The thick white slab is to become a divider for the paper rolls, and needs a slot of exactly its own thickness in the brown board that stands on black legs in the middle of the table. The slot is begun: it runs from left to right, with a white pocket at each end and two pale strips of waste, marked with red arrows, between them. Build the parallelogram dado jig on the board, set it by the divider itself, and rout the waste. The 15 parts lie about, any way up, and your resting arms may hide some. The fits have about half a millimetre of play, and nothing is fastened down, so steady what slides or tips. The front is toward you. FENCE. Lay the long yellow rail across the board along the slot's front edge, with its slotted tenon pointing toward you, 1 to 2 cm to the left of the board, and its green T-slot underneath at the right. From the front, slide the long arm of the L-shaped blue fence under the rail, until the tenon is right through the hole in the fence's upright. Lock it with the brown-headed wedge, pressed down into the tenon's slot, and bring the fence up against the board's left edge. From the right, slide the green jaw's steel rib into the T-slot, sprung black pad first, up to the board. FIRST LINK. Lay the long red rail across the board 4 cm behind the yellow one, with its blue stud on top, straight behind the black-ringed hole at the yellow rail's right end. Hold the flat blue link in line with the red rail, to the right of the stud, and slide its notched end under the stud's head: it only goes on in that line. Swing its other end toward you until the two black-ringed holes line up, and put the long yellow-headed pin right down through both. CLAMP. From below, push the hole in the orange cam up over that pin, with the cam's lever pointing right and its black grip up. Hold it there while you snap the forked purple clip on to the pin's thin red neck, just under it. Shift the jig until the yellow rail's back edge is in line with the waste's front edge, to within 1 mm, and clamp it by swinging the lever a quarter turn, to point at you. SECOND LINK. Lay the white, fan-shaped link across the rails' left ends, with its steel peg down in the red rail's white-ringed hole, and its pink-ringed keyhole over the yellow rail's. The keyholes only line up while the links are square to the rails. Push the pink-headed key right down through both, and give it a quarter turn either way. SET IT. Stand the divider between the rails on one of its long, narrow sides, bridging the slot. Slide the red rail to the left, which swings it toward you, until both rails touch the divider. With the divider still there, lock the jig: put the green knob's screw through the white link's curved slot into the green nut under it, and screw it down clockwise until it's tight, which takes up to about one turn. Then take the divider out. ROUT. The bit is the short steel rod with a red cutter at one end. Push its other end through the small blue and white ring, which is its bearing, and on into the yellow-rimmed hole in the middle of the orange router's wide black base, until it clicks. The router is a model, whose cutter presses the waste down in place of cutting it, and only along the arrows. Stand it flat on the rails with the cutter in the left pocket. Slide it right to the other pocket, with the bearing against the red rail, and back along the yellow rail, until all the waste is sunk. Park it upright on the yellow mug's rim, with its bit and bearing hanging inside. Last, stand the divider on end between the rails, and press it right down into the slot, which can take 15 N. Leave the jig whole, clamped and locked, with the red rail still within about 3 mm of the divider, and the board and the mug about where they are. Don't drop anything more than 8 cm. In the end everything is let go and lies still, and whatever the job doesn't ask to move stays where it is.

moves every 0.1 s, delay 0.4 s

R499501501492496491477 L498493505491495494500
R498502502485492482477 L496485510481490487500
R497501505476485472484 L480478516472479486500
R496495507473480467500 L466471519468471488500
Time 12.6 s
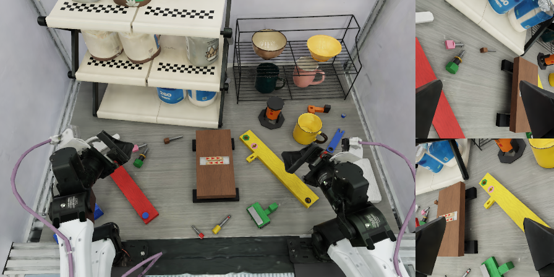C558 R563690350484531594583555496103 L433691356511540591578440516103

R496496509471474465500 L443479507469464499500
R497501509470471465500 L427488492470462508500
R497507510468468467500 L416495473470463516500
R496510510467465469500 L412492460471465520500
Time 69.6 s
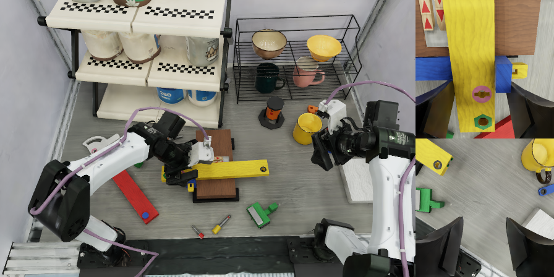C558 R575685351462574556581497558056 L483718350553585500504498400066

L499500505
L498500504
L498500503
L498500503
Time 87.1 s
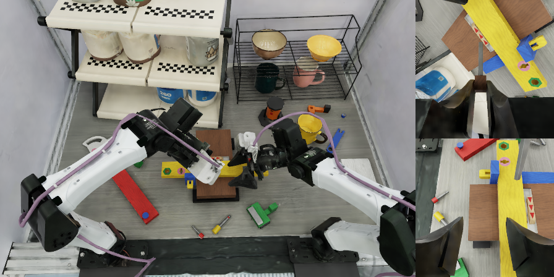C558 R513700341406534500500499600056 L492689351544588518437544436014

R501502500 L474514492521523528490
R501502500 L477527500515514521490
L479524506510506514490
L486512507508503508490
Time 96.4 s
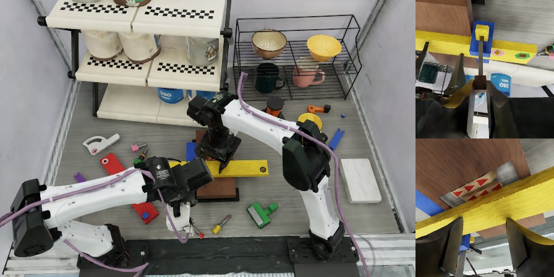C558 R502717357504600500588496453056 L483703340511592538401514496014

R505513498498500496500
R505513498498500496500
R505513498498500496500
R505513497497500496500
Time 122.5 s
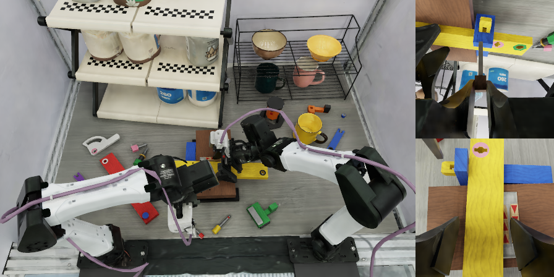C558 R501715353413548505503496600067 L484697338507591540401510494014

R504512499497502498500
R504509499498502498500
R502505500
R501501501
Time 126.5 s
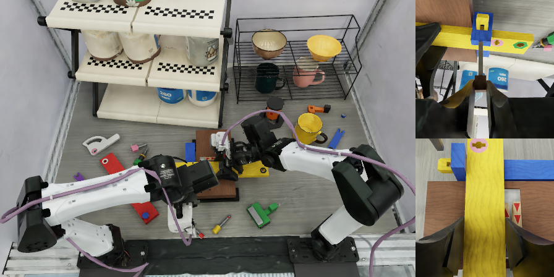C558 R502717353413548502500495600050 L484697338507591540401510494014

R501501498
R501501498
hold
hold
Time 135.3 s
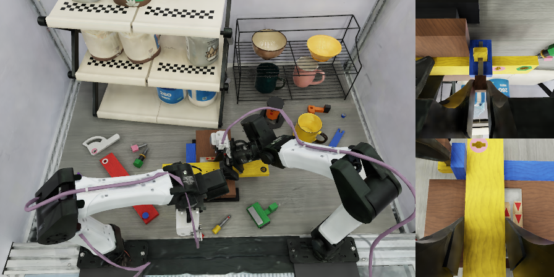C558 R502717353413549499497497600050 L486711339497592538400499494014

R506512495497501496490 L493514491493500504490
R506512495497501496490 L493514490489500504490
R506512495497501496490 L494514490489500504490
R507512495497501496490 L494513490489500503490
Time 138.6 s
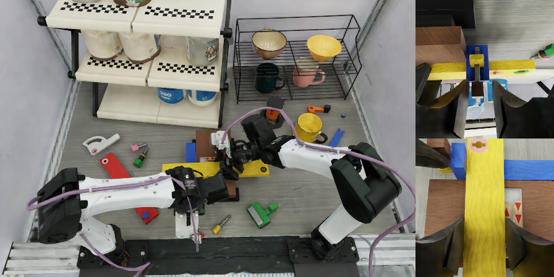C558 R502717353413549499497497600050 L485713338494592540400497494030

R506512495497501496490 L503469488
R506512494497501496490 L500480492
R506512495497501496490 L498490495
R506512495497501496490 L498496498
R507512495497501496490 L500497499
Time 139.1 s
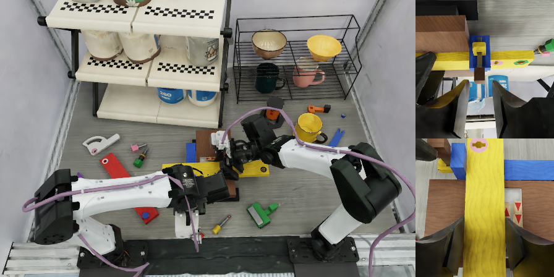C558 R502717353413549499497497600050 L486707337497592540400499494030

R507512495497501496490 L503497499
R506512495497501496490 L503497499
R506512495497501496490 L504497500
R506512495497501496490 L503497501
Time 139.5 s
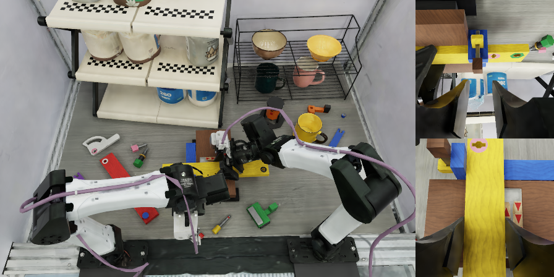C558 R502717353413549499497497600050 L485704335495592539400498494030

R507512495497501496490 L501498501
R507512495497501496490 L500500501
R506512495497501496490
R506512495497501496490
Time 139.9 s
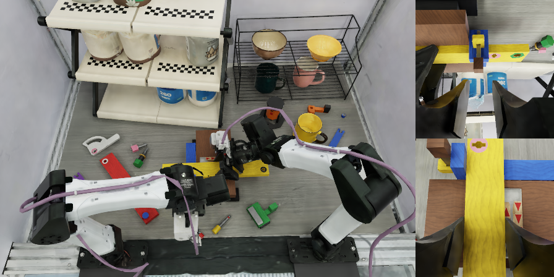C558 R502717353413549499497497600050 L485703335496592539400498494030

R506512495497501496490
R507512495497501496490
R506512495497501496490
R506512495497501496490
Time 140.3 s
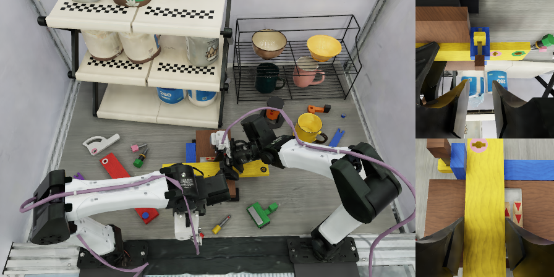C558 R502717353413549499497497600050 L486702335496591540400499493030

R506512495497501496490
R507512495497501496490
R503506498499501498514
R499500500500500500514
R499500499500500500513
R499501498
R499501498
R499501498
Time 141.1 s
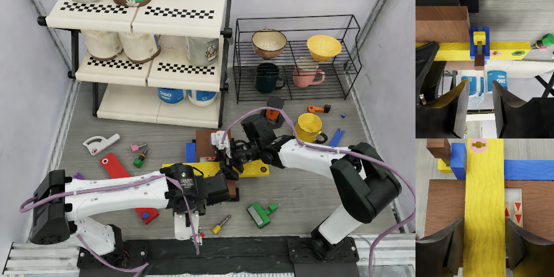C558 R502717353413549499498497600055 L486702335496591540400499493030

R499501498
R499501498
R499501498
R499501498
R499501498
R499501498
R499501498
R499501498
R499501498
R499501498
R499481499502500501500 L500500501
R499460499504500503500 L499500501501499500500
R506433497509500500500 L502479502502499499500
R509406499516500500500 L505459503503499497500
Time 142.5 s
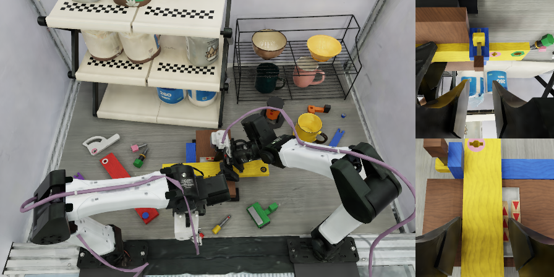C558 R503717354413549500498497600062 L485703335496591540400498493030

R519392497523500497500 L506433504502495492500
R527389492527498495500 L505416505501490486500
R546418484527500486500 L499429506494478481500
R560446479525502478500 L493450507486469479500
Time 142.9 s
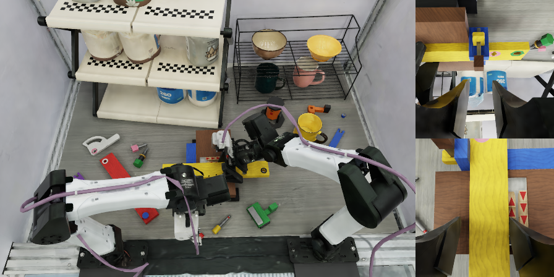C558 R507714351417556499500501600063 L485702335495591540400498493030

R572477480523504471500 L492474508479461477500
R577491484522505469500 L497485506475458474500
R578499492523505467500 L504489504473457471500
R577506496523504467500 L509490504472457469500
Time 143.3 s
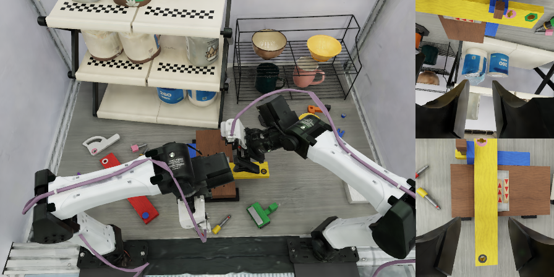C558 R518690347426566511500484599063 L489679337506591542402514484030

R570515495519497463500 L514489506472457468500
R563518496515491461500 L517489507471457467500
R519523496503479470500 L520489509471457466500
R480528495491472479500 L523488511470457466500
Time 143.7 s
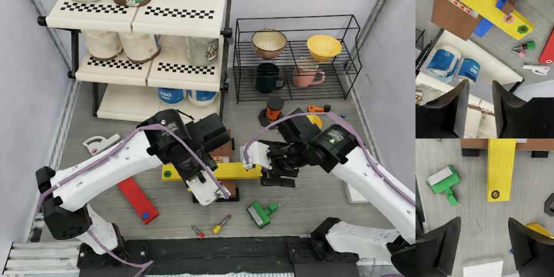C558 R544692338457588522495473596063 L487674343512595528422527443030

R453537495485473491500 L526500515470459467500
R442549495483477499500 L531510520471461467500
R451548499492487509500 L527530514478473475500
R457542505500493517500 L523545506485484483500
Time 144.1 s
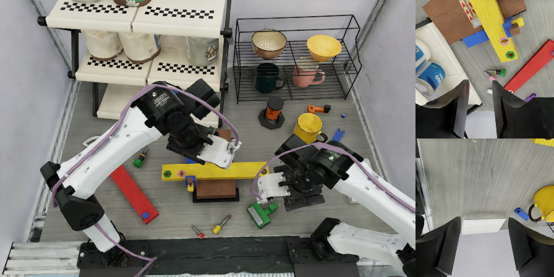C558 R564702330496598520471480593063 L488673348527595514463524410030

R461526511505498520500 L521545500492494488500
R461513514507499520500 L518533501498497489500
R460504515507499520500 L519507505504499487500
R463501514507499519500 L519490507506500486500
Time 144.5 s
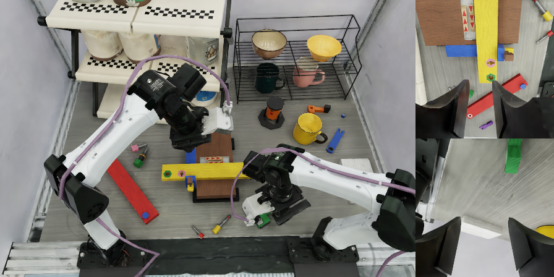C558 R559717325517599497450511586063 L489682352540592503503502400030

R466500512506499518500 L518480507507500486500
R467500511506499517500 L516479505505500488500
R470499511505499516500 L514481502504500489500
R474499510505500513500 L512483501503500490500
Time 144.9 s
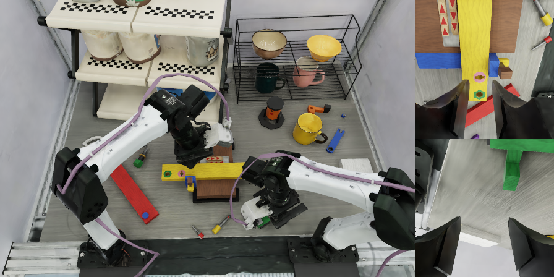C558 R558722325514599498449509586063 L490699351538592496508492401030

R480499510504500510500 L511485502503501491500
R486499509504500507500 L508488501502501494500
R490498507503500505500 L505495501501501497500
R494498505502500503500 L503499501
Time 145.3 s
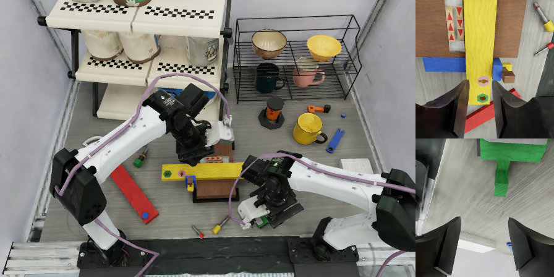C558 R554722325507600499448505585063 L492697352542591499508495400030

R497498503 L501499502
R499498502
R500498501
R500498501
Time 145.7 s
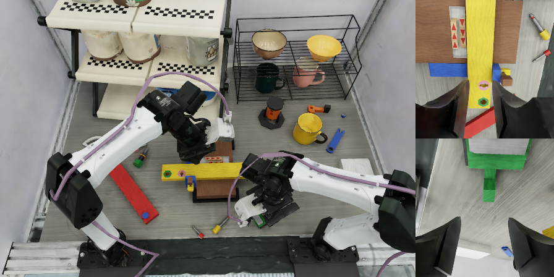C558 R550723327500600501448499585063 L494694352548588500507497400030

hold
hold
R502500500
R502500500 L499502500
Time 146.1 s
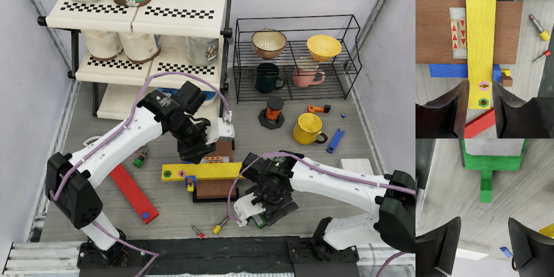C558 R550722327499600502448498585063 L494694352549587500507497400030

R502501500 L499503500
L499503500
R500511499500501499484 L499503500
R500519499500501500484 L499503500
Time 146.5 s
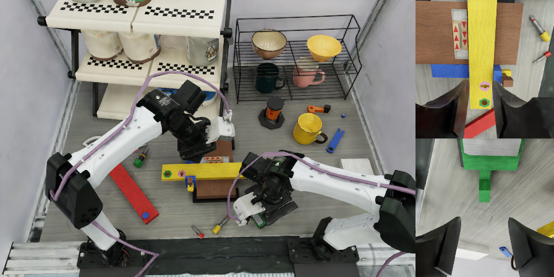C558 R549722328498600502448497585063 L494693352549587501507497400030

R500522498499501500488 L499503500
R503526497 L499503500
R502524497 L499502500
R501523497 L498501500
R501521497
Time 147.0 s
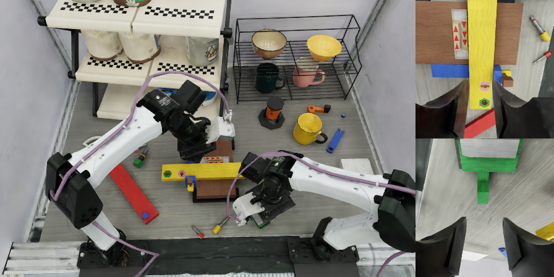C558 R549724328498600502448497585047 L494693352549587501507497400030

R502517497
R503515497
R503515496
R504517495
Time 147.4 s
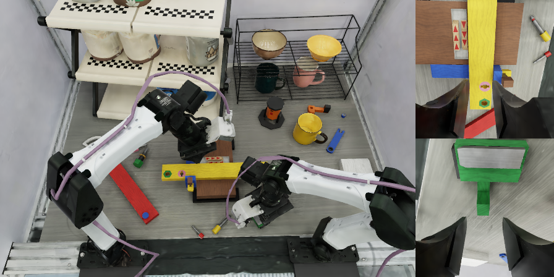C558 R549729328498600502448497585047 L494694352549587501507497400030

R505518495
R505516495
R505512495
R505509495
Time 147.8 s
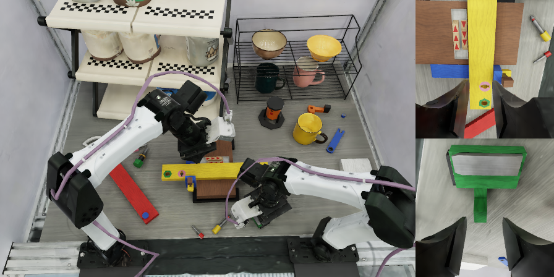C558 R548731328497600503448496585047 L494694352549587501507497400030

R505508495
R506508495
R506508495
R505507495
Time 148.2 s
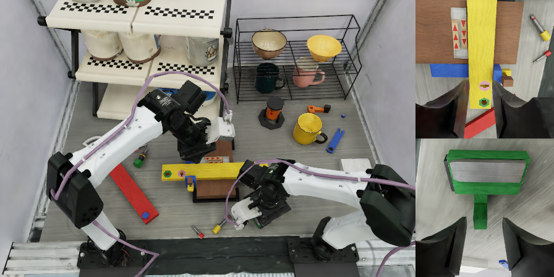C558 R548733328497600503448496585047 L494694352548588501507497400030

R503505497
R501502498
hold
hold
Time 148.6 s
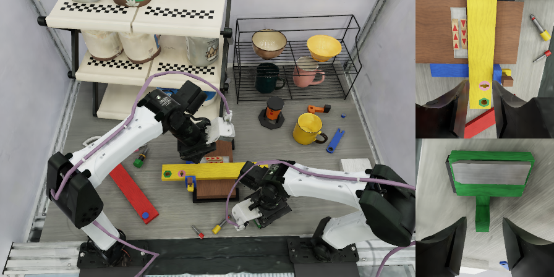C558 R549734328498600502448497585047 L494694352548588501507497400030

hold
R500500500500501500460
R500500500500501500460
R500500500500500500466
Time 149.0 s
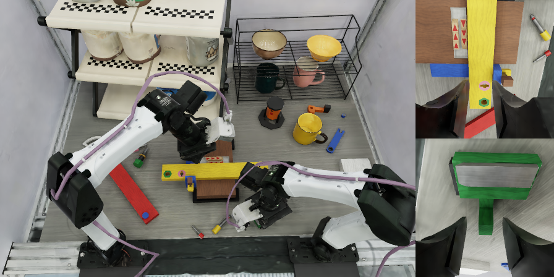C558 R549735327498600501448498585047 L494694352548588501507497400030

R500500500500500500484
R500500500500500500484
R500500500500500500484
hold
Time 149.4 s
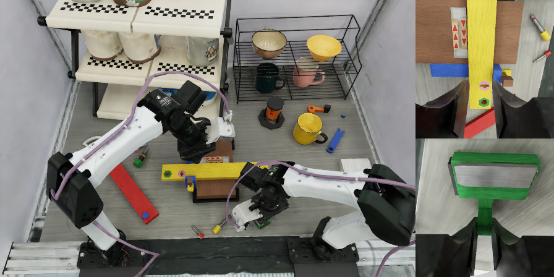C558 R549735327498600501449498586016 L494694352548588501507497400030

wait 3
R499488501 L482494501503500498540
R498476501501499501490 L464488501506501497540
R498453506502509503490 L441497501505501498540
R497431512504519505490 L429505499503502498514
R499419518505534507490 L441526495499503499509
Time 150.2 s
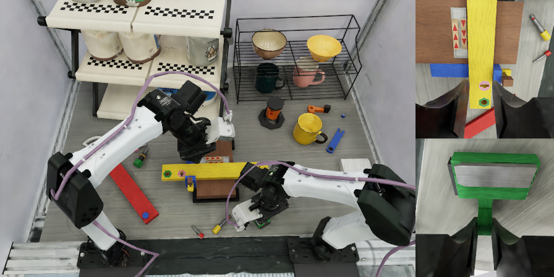C558 R549735327498600501449498586016 L494694352548588501507497400035

R507418518505544507490 L457544491496505500500
R518425512503551506490 L484547490496507499500
R523430506501554506490 L503541496499506496500
R525442503501555505490 L512520503504504494500
